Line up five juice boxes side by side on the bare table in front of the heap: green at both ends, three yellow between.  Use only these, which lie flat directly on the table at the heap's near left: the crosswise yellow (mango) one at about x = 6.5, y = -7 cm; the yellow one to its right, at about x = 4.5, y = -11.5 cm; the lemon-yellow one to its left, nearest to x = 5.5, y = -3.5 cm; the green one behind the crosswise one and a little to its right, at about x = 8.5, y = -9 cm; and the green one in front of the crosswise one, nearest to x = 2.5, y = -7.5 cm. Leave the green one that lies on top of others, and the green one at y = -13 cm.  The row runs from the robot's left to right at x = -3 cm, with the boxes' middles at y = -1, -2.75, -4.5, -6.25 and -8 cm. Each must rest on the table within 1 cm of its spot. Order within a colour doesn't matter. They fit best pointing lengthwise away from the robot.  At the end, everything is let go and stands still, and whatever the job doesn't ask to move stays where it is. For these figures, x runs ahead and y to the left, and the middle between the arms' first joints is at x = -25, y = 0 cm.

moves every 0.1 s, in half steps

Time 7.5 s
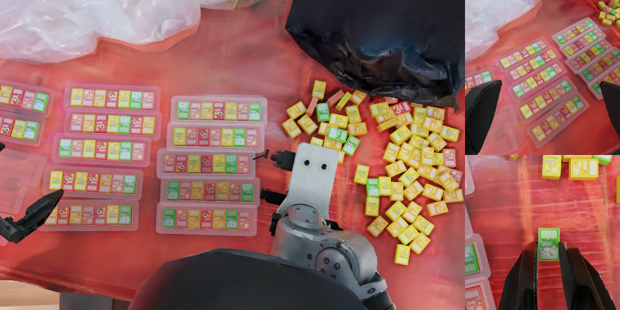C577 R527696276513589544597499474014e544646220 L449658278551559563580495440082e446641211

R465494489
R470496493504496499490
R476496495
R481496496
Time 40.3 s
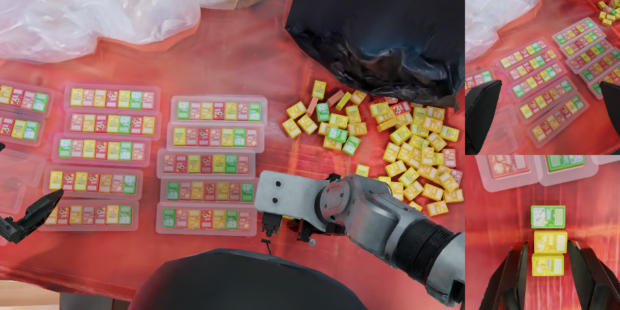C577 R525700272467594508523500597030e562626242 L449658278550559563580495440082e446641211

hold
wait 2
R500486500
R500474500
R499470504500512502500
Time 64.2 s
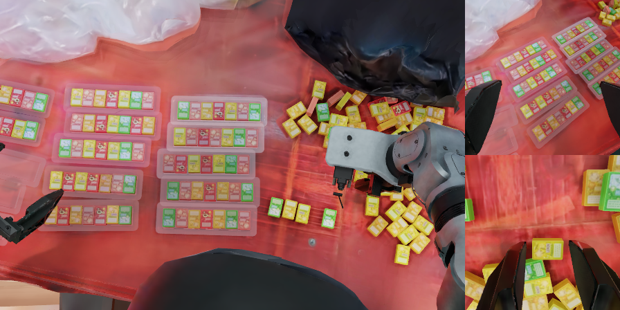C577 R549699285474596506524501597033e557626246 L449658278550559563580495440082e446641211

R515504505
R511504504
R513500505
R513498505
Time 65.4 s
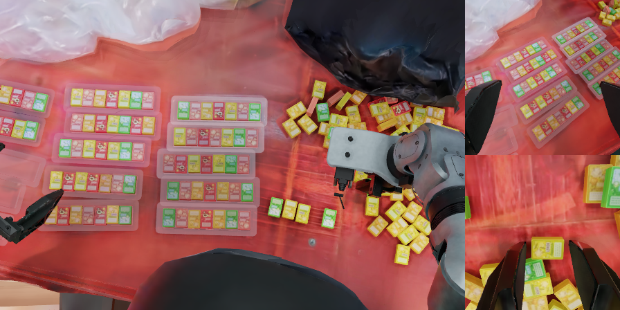C577 R550700285474597506525501597033e556626246 L449658278550559563580495440082e446641211

R512496506
R512498506
R513498505
R512496506
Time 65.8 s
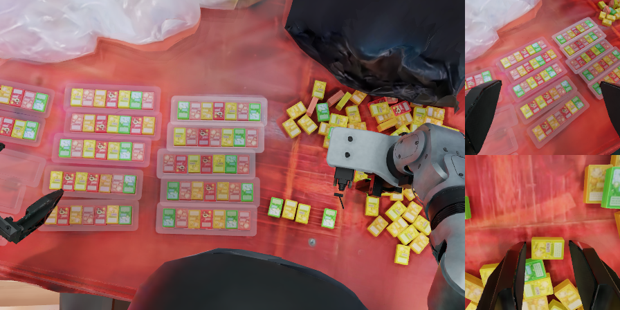C577 R550700285474596506524501597033e556626246 L449658278550559563580495440082e446641211

R512496506
R513496505
R512498506
R512496506
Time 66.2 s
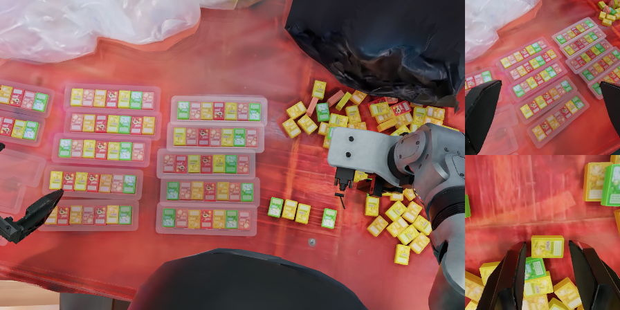C577 R550700285475597506525501597033e556626246 L449658278550559563580495440082e446641211

R512496506
R512496506
R512498506
R512498506
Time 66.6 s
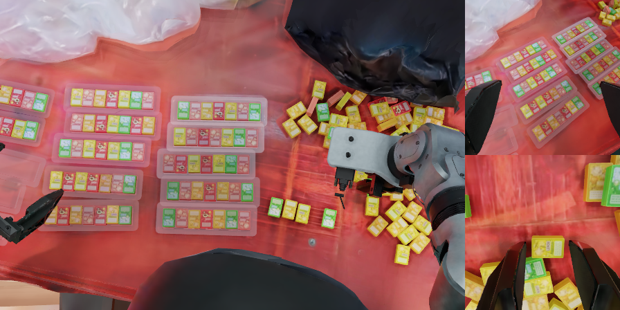C577 R550700285474597506524501597033e556626246 L449658278550559563580495440082e446641211

R510498506
R512496506502504498482
R510496506502502498482
R510496506502504498490
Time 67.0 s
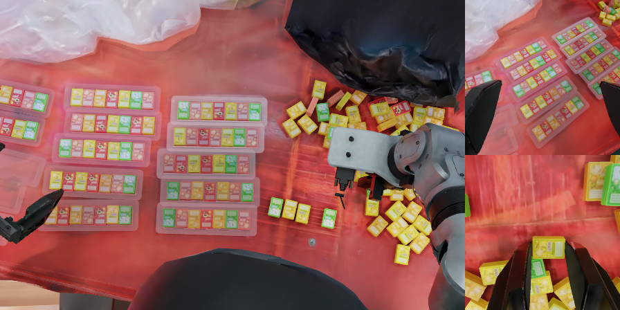C577 R550700285475597506524501597024e556626246 L449658278550559563580495440082e446641211

R512496506502504498492
R512496506502504500492
R512496506502504500492
R508486506
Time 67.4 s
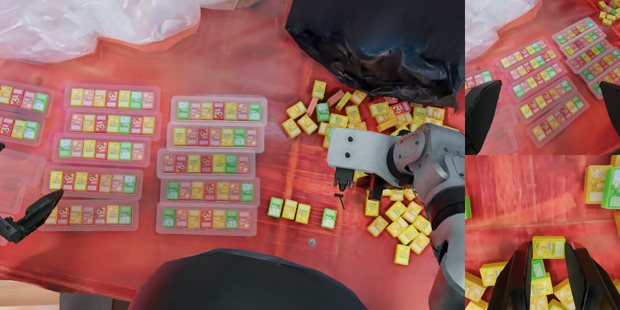C577 R550700285474597506524501597024e557626245 L449658278550559563580495440082e446641211

R503476505
R480468486
R457464471
R452468468502500500490
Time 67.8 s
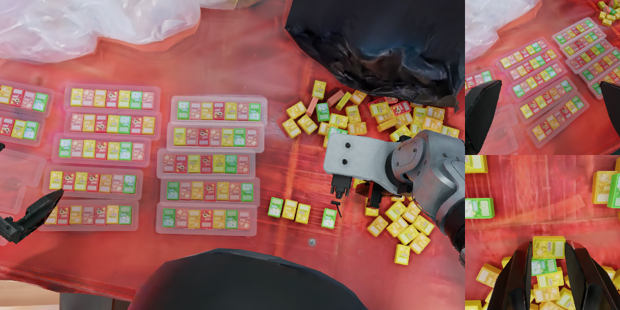C577 R547696281476597506524500597024e565622243 L449658278550559563580495440082e446641211

R449484464
R460494468
R467496473
R475496479
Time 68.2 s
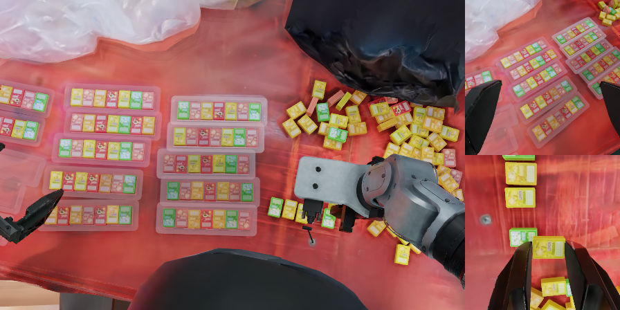C577 R539695274476597505523501597023e567622241 L449658278550559563580495440082e446641211

R482496486
R492496492502504500490
R495500497
R496502499
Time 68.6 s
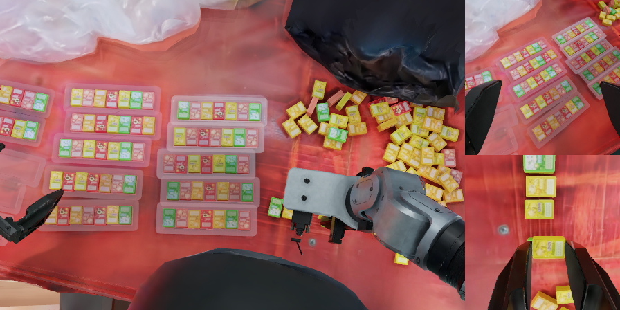C577 R536695271476597505523500597023e567622240 L449658278550559563580495440082e446641211

R495504497
R491504498
R491506498
R494504499
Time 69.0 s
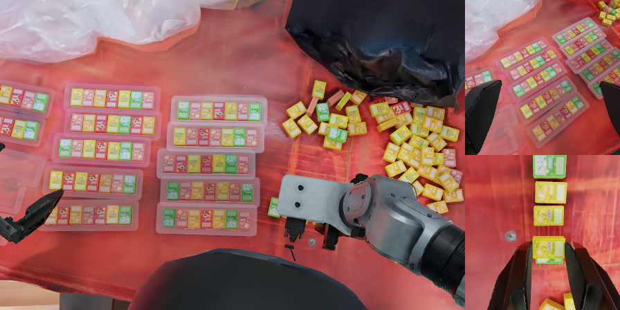C577 R534696269476597505523500597023e567623240 L449658278550559563580495440082e446641211

hold
R501498506
R501498506
R501498506
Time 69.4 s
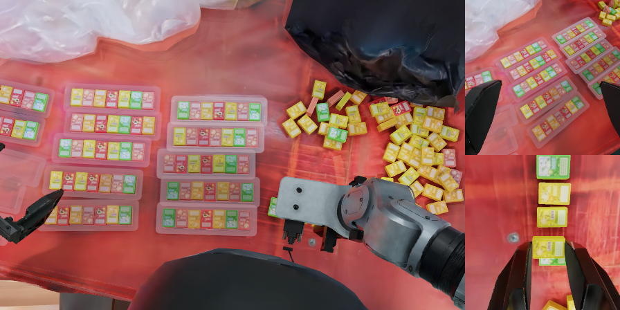C577 R534697269476597505523500597023e567624239 L449658278550559563580495440082e446641211

R501498506
R499496506
R502496508
R501498506
R501498506
R501498506
R501498506
R501498506
R501498506
R500504508500500502490
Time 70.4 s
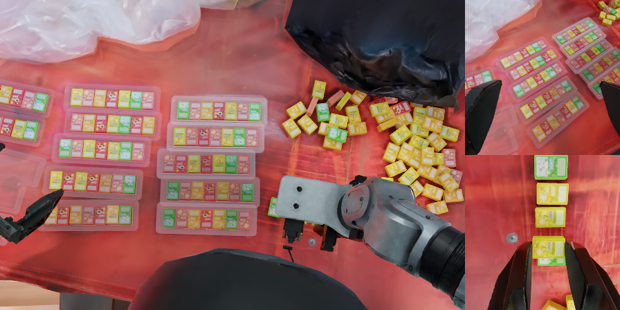C577 R534696269476597506524500597023e567624240 L449658278550559563580495440082e446641211

R498510509
R500510508
R503512503500498498490
R504514501
